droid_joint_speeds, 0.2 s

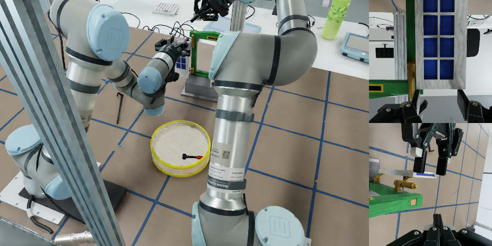R joints 103 -49 47 -92 -46 182, 696 111 320, -13 69 -71, -15 69 70, 0. L joints -108 -123 -121 60 111 177, 617 136 267, 99 7 -9, -7 100 -2, 56. Camera -367 -279 928, 63 26 -73, 37 -93 0

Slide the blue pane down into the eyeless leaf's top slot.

[0.03, -0.37, 0.48, -0.06, -0.19, -1.25, 0.74, -0.12, 0.50, -0.34, -0.44, 0.14, -0.16, 0.38]
